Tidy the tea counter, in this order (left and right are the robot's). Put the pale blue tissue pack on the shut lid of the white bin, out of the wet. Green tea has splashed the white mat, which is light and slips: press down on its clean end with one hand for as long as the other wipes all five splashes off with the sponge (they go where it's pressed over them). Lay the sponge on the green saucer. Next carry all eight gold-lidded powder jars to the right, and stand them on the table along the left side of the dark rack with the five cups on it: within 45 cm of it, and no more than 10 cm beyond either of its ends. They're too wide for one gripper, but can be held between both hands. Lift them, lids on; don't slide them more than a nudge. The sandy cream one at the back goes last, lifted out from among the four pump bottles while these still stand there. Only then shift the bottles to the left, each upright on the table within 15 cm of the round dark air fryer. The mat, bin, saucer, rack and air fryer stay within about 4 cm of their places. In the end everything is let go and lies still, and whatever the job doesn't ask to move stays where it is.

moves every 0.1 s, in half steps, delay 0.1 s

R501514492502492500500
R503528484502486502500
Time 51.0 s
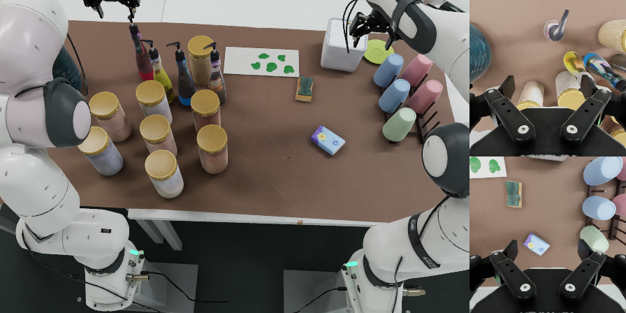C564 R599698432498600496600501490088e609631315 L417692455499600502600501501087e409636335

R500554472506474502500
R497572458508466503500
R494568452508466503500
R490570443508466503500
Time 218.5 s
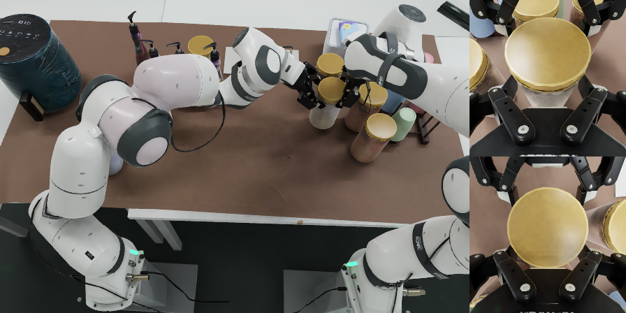C564 R583733415476597502514501599083e612629301 L575734416578562489487499401082e447654344

R505524516503500510490 L511530519
R503518514505502510490 L509524517
R501514512505502510490 L509520515
R501514510507502510490 L509520515
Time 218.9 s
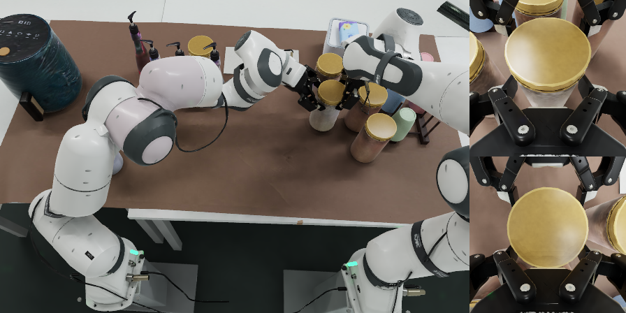C564 R584738416476597501513502599083e611629304 L576738417577563489487498401082e449657346

R501514510507502510490 L509520513
R501510508507502510490 L509516513504504502490
R501506508507502510490 L509512513504504502490
R501502508507504510490 L509508511504504502490
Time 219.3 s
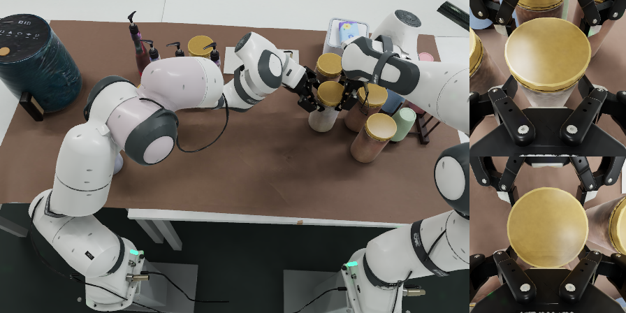C564 R584739416476597501512502599083e610629306 L576740417577563489488498401082e449657346

R501500508507504510490 L509506511504504502490
R504500506507504510490 L507506512506504502490
R506500506507504510490 L503506512506504502490
R514500503507504508490 L495506512504504500490
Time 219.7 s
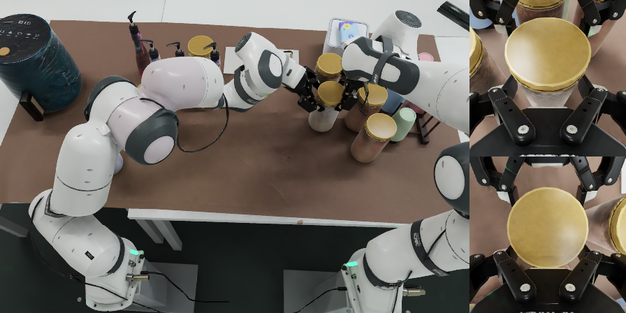C564 R584740417476597501513502599083e610630306 L576740418577563489488498401082e449658346

R520498501505502508490 L485506511
R530498498505502508514 L475504510502504500514
R540496495504502506506 L463502511502504500505
R544490495504502506506 L459498511502504500505
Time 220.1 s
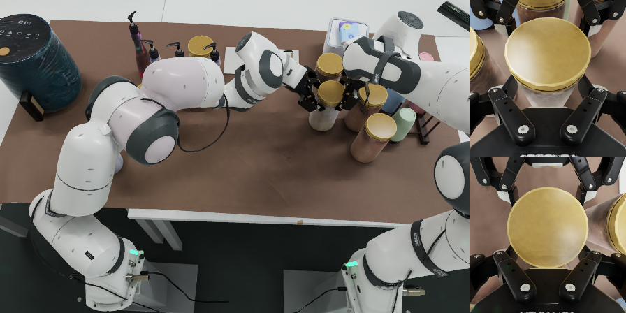C564 R585740417475597502513501599085e611630306 L576741418577563490488499401085e450658347

R541484491502502506500 L457492509
R521468486 L462474503
R503452484 L468458496
R497428480500496504500 L469440492
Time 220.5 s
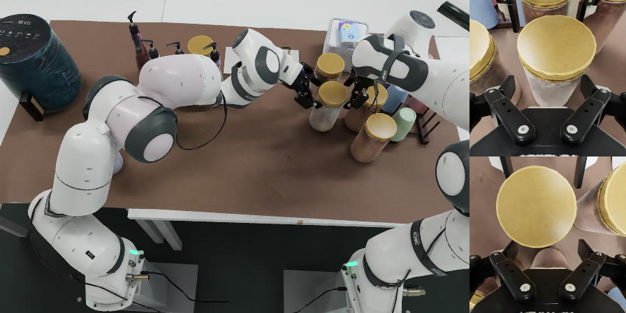C564 R591739419475597504515500599088e611629306 L574739421577562490487500401087e448657347

R498410476 L469428492
R500410474 L467432494
R504418472 L466442497499500508500
R504446472 L466468499497500508500
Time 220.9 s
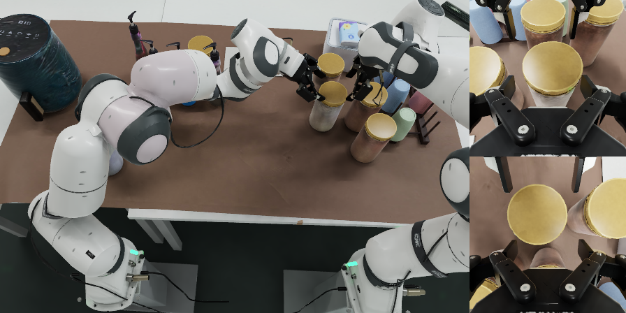C564 R590728420473596505514499599088e612629303 L574727420579561490486501401087e446654345

R504470472 L468490498497498508500
R504486474 L470506500497498508500
R504492474 L472512500497498508500
R502492478 L472512500497500508500
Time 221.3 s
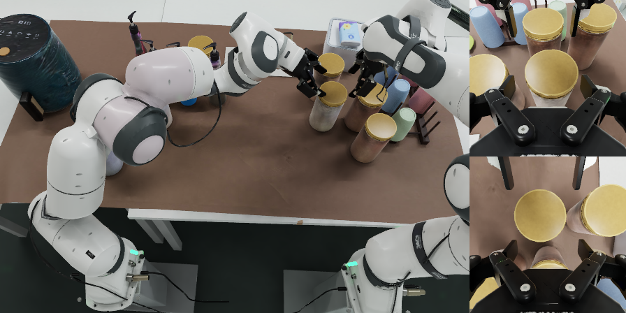C564 R591724419473596504514500599088e613629300 L574723420579561490486501401087e445652344

R501492482 L472512500499500508500
R499496486 L476508500498500506500
R499500490 L482502497
R500504494 L490498495
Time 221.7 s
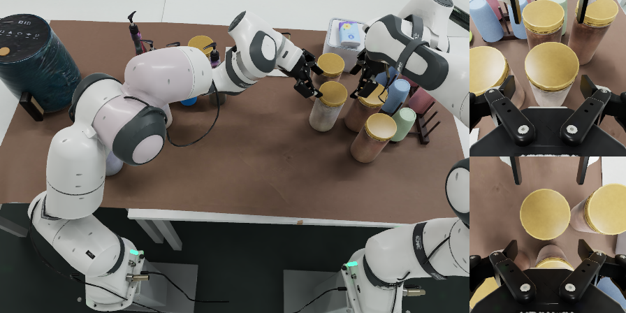C564 R591723417473596503514500599088e613629298 L571725420577563489486500401087e444652344

R500504498 L496498496
R500504502
R500502504
R500502506
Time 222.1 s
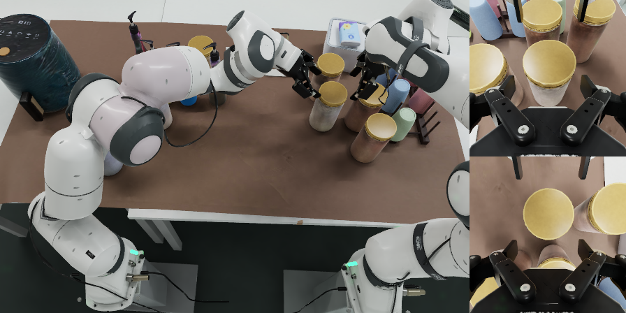C564 R591723416473596503514501599088e613629297 L570724420576564489486500401087e444651343

R500500506
R500500506
R500500506
R500500504
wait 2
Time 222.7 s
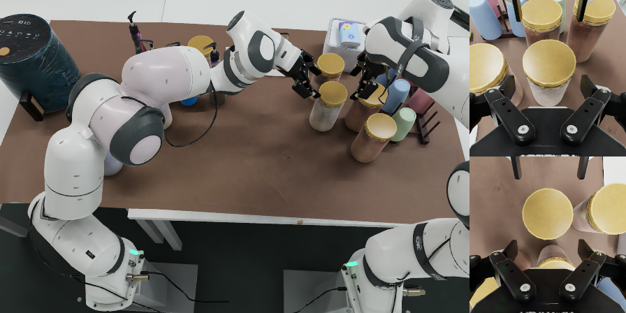C564 R591723416473596504514500599088e613629298 L570724419576564489486500401087e444651343

hold
R479500512500500500495 L485494491500500502495
R459498519500500500495 L466488480500500504495
R432498529500500500495 L439482468500500506500
R415496538 L417474458501502508500
R401496547 L400470449503502510500
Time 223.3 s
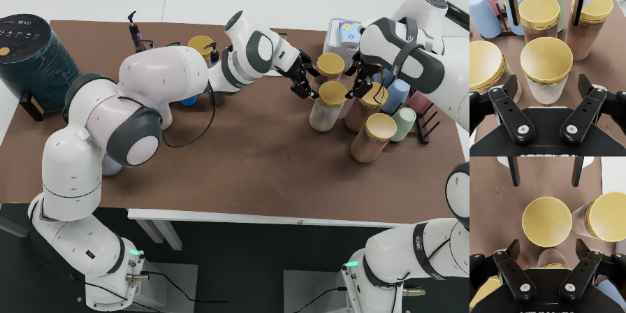C564 R586722417474596505514499599083e612629298 L567724418575565489486500401082e442649341

R425500542 L419476458503502508500
R423502542 L417480458503502508500
R417502542 L413484460503502508500
R403500543 L403486461503502510500
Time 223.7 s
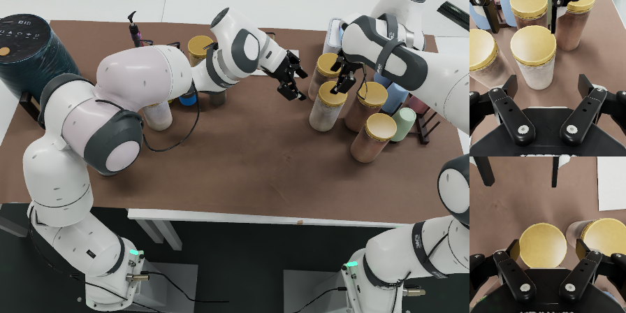C564 R575722421474597505513498599083e610629302 L556720413573568489485499401082e435642334

R414500536496502504500 L417488468503502508500
R410500533496502506500 L413486468503502508500
R406500531496502506500 L409486469503502508500
R396498530496502506500 L401486469503502508500
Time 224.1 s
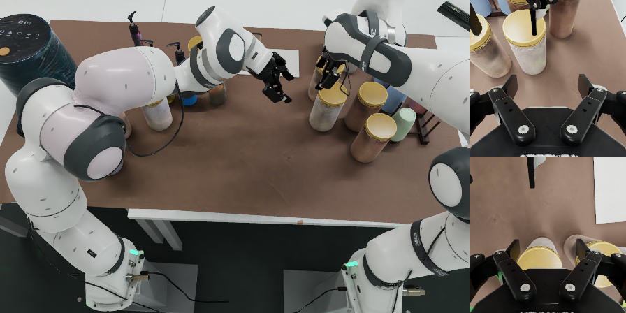C564 R564721424475597505514499599083e607630306 L544719410569571489485499401082e429637328

R410500527496500506500 L418488474504502506500
R405502523496500506500 L414488476504504506500
R401502519496502506500 L410488477505504508500
R391502518496502506500 L402490477505504508500
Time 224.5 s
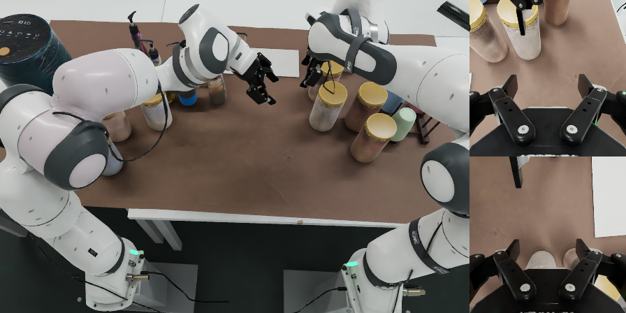C564 R553720425474596505514499599083e605631310 L532718408566574489484499401082e423634322

R407502515 L418490480504504506500
R407502511 L416490480504504504500
R404502507 L412490482506506506500
R394502502 L402492483506506506500
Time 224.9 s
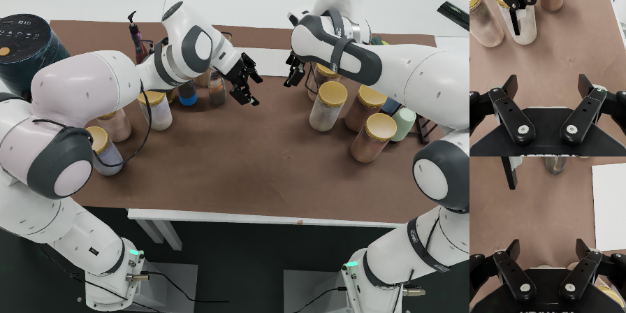C564 R540720425473596505514499599083e602631313 L520717406563577488484498401082e418632317

R410504503 L421490486506506504500
R410506499498502502500 L419490486506506504500
R409506495 L415492486506506506500
R403506489 L407494489506506506500
